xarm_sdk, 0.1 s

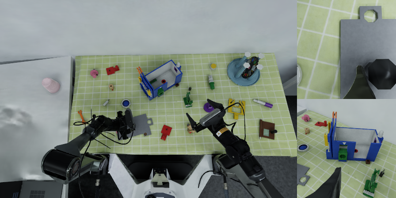R 215 -173 236, 80 46 -40, 53 -85 8, 100. L 184 144 46, 13 -48 -87, -97 -26 0, 45. Camera -4 -1 999, 33 5 -94, 0 -100 -6
right.set_servo_cartesian([215.3, -172.8, 236.5, 168.2, -66.2, 42.8])
right.set_gripper_position(850)
left.set_servo_cartesian([184.1, 143.9, 46.5, -179.8, -29.8, -75.0])
left.set_gripper_position(380)

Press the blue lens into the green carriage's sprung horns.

right.set_servo_cartesian([215.2, -172.8, 236.5, 168.2, -66.2, 42.8])
left.set_servo_cartesian([183.4, 149.3, 61.7, -180.0, -30.5, -74.4])
left.set_gripper_position(383)
